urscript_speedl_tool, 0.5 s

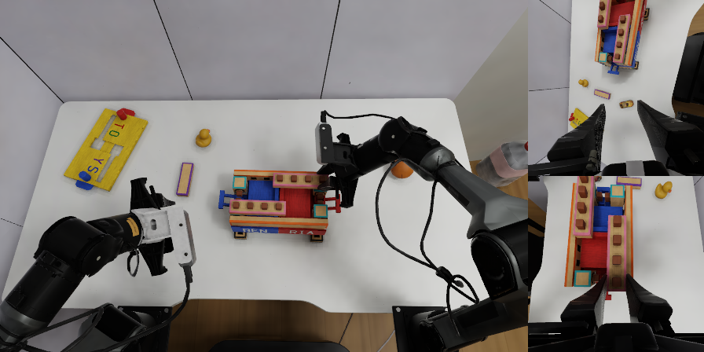R 109 713 298, -51 86 2, 5 0 100, 31. L -198 613 180, 23 88 41, 22 36 -91, 53. Camera 854, -3 92 40, 100 4 0

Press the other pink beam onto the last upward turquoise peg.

speedl(in_tool([-0.004, -0.001, 0.008, 0.00, 0.00, 0.00]), a=5) # right
rq_move(255) # right
speedl(in_tool([0.000, 0.000, 0.000, 0.00, 0.00, 0.00]), a=5) # left
rq_move(118) # left
